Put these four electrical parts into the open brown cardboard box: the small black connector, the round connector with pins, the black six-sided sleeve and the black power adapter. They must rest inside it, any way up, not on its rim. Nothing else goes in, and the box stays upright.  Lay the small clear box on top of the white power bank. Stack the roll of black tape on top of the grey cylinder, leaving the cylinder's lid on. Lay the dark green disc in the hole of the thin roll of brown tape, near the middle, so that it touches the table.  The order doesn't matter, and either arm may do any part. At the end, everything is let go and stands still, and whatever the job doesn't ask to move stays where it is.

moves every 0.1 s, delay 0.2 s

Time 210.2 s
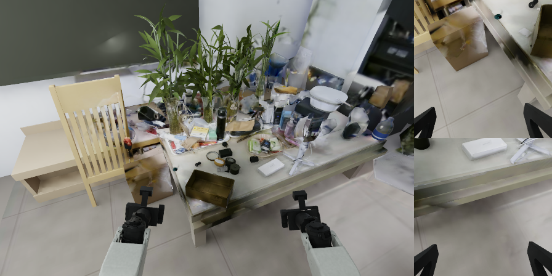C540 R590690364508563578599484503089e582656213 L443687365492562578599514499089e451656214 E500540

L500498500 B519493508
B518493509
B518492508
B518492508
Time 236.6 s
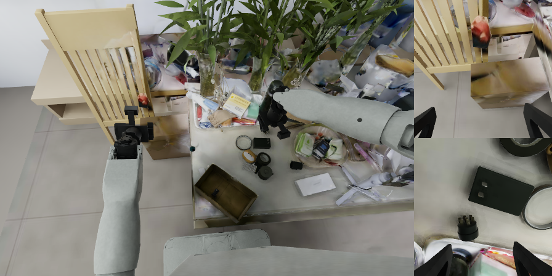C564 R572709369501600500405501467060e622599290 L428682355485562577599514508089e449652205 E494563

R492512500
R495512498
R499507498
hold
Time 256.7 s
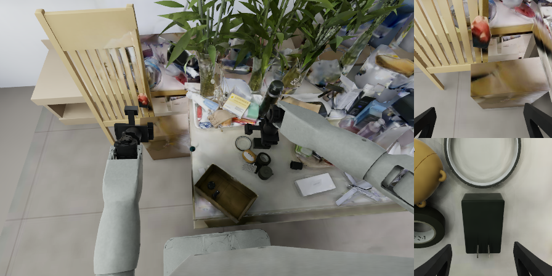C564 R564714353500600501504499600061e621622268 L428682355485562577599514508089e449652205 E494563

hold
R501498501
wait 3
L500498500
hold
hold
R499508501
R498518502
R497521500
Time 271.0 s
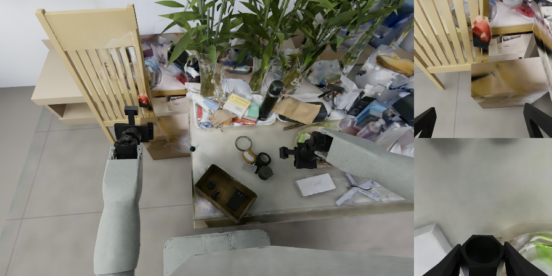C564 R596712325500600501512499599042e650605247 L428682355485562577599514508089e449652205 E494563

R501498500
R501498500
R500498500
R500498500
R500498501
R500498500
R500498500
R500498500
hold
R485495495500496500500
R470492489500491500500
R449487482500485501500
R436484479500482501500
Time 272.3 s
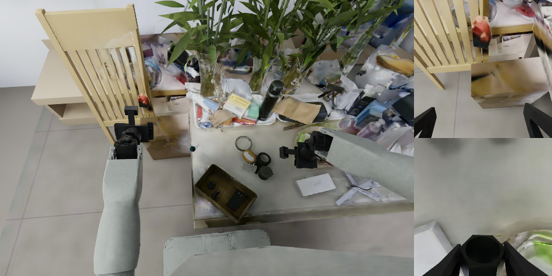C564 R590711321501600500504500600042e649606248 L428682355485562577599514508089e449652205 E494563

R431482479500481501500
R431482481501482502500
R432482482501482502500
R433482480501481501500
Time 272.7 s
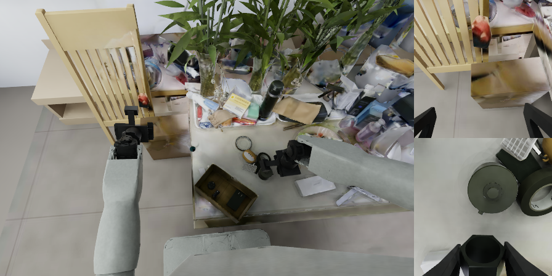C564 R568707313501600499481501598042e645609252 L428682355485562577599514508089e449652205 E494563

R431482480501481501500e471520516
R430481481501482502500e467521516
R429483479501481503500
R431485476500480502500
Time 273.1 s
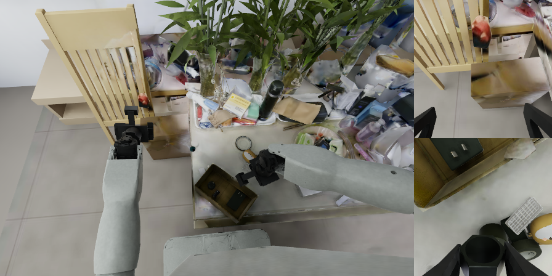C564 R543701305502600501457500590042e635615259 L428682355485562577599514508089e449652205 E494563

R437503482501482501500
R442521486501484502500
R464538491500491501500e464524496
R484545494e475521487
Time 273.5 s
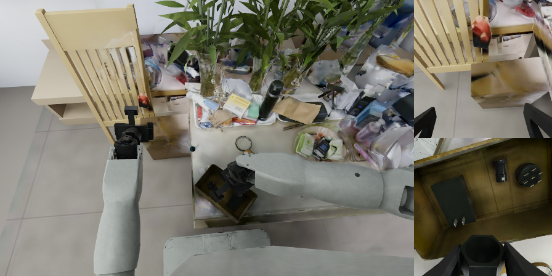C564 R518703297501600501435500576042e621623265 L428682355485562577599514508089e449652205 E494563

R498541494
R503532496
R500521497
R497516498
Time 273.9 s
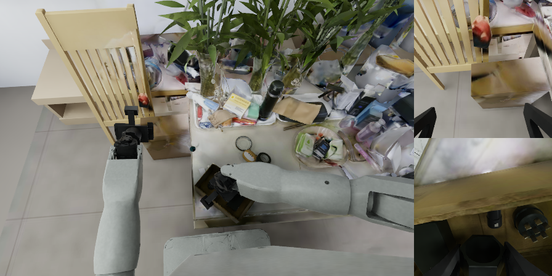C564 R516720295501600500434501575042e612630263 L428682355485562577599514508089e449652205 E494563

R496507498500499501514
R498502497500500500509
R499500498500500500505
R499499498
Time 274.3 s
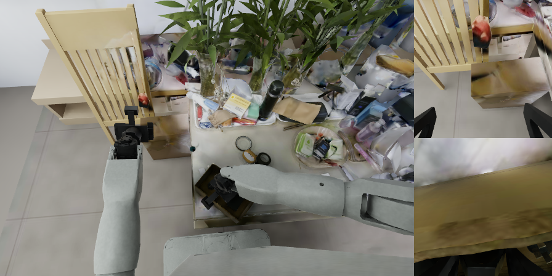C564 R515723296501600501434500575051e611631262 L428682355485562577599514508089e449652205 E494563

R499499498
R499499498
R499499498
hold
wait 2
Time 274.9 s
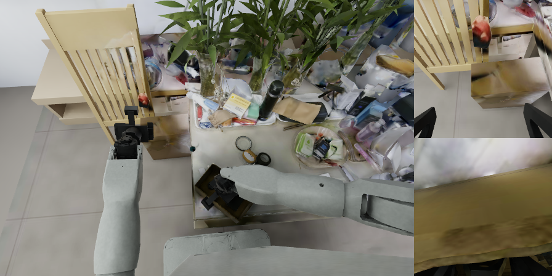C564 R515723295501600500434500575051e611631262 L428682355485562577599514508089e449652205 E494563

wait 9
R500483500
R500468501
R498448505
R499437513
R486447534501507500500
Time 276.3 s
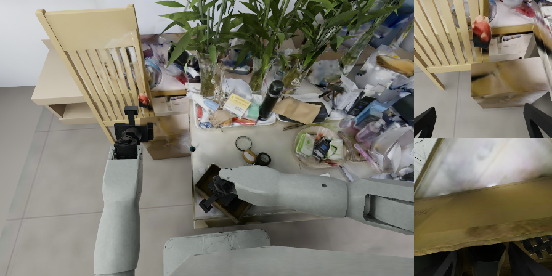C564 R513711292501600498433502574051e611629265 L428682355485562577599514508089e449652205 E494563

R474463549502512500500
R464486556501514500500
R458500553500513501500e448511514
R459508554500514501495e443512510
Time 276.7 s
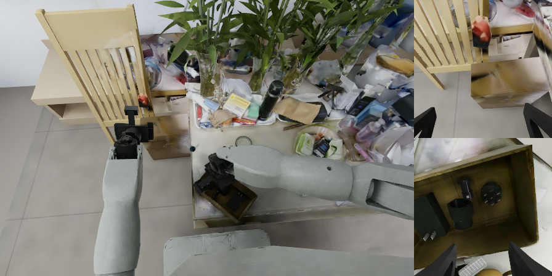C564 R506699309501600500444500583051e606627272 L428682355485562577599514508089e449652205 E494563

R460511550499514500495
R460512549499514500500
R458510552500514500500
R463515548500512501500e436500507
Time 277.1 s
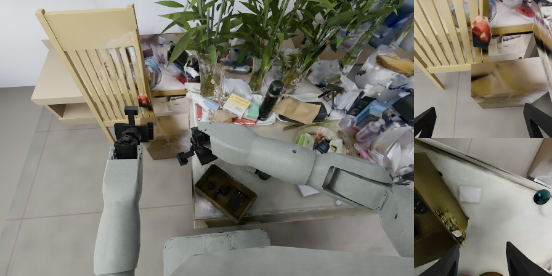C564 R491706332501600499463501593046e582631278 L428682355485562577599514508089e449652205 E494563

R469524540500510501500e438499502
R482532520499506500500e454501495
R491534502
R496526495
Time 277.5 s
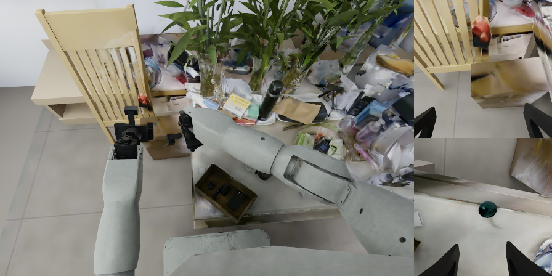C564 R482713347500600502474498597046e565631279 L428682355485562577599514508089e449652205 E494563

R500519497
R502512500
R501508500
R500503500
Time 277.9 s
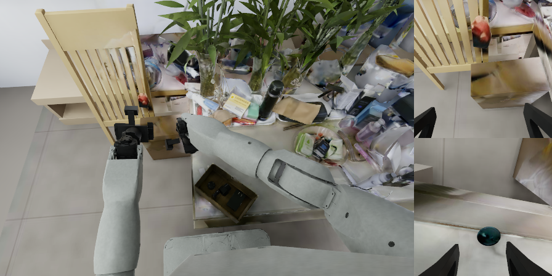C564 R481722346501600500474500597046e557632277 L428682355485562577599514508089e449652205 E494563

R498500498
R499498499
hold
hold
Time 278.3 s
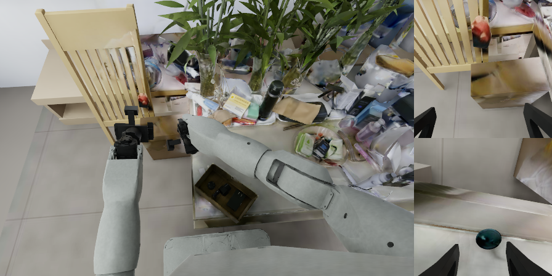C564 R481723345501600500474500597046e556632277 L428682355485562577599514508089e449652205 E494563

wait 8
R498501504499507500500
R497504507499514499500
R497505505499510499500
R494505498
R497504498
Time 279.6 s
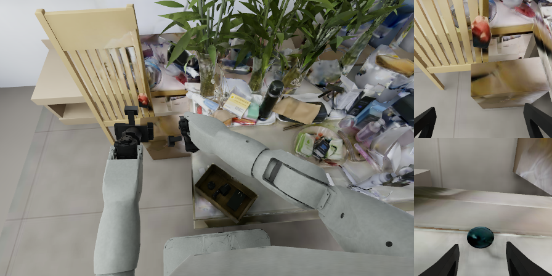C564 R481725348501600498487502599046e553632277 L428682355485562577599514508089e449652205 E494563

R500504499
R500505500
R499507499
R498504499500499500495
